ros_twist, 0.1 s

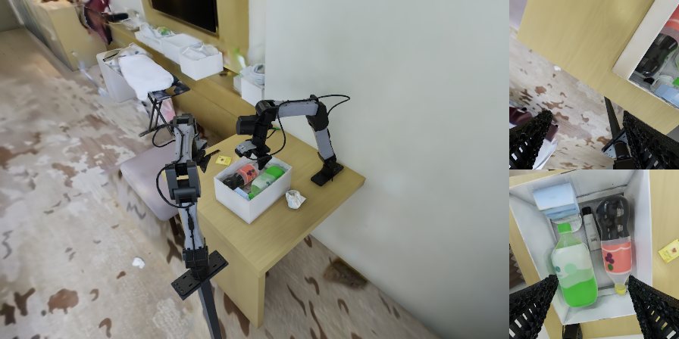R 158 -32 206, 3 18 -98, 99 -16 1, 93. L 293 190 220, 12 -9 -99, -86 -51 -6, 93. Camera -546 628 1040, 54 -51 -67, -68 -73 0

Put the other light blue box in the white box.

right_twist: {linear: {x: 0.056, y: -0.122, z: 0.001}, angular: {x: -0.10, y: 0.02, z: -0.25}}
right_gripper: {position: 0.094}
left_twist: {linear: {x: 0.000, y: 0.000, z: 0.000}, angular: {x: 0.00, y: 0.00, z: 0.00}}
left_gripper: {position: 0.094}
